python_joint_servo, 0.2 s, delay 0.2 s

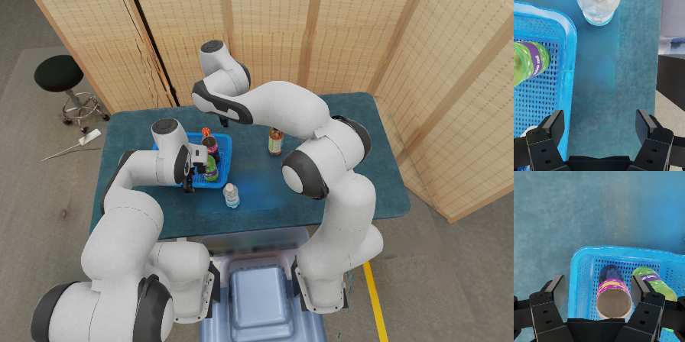R joints 17 15 16 -98 -6 113 81, 545 74 294, 2 -1 -100, -100 3 -2, 60. L joints -1 -41 -6 -164 -5 122 41, 306 211 233, -1 0 -100, -100 -1 1, 64. Camera -174 -16 1162, 48 -2 -88, -6 -100 -2
right.servo_j([0.293, 0.268, 0.279, -1.713, -0.102, 1.972, 1.420])
right.gripper.move(0.060)
left.servo_j([-0.024, -0.713, -0.111, -2.857, -0.083, 2.132, 0.708])
left.gripper.move(0.064)

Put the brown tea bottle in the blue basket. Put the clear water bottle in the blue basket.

right.servo_j([0.202, 0.182, 0.239, -1.879, -0.044, 2.055, 1.258])
left.servo_j([-0.107, -0.657, -0.218, -2.853, -0.161, 2.196, 0.580])
